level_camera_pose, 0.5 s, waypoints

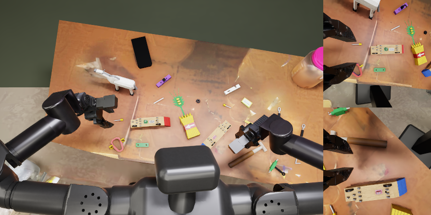R 391 1236 256, 2 100 0, -59 1 80, 35. L -215 1136 337, 34 94 2, 4 1 -100, 54. Camera 1315, 1 95 32, 100 -1 0
R598809314502600500441501580035 L446784334534594502504501400054

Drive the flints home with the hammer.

R605810312501600499444501583036 L446784334534594502504501400055
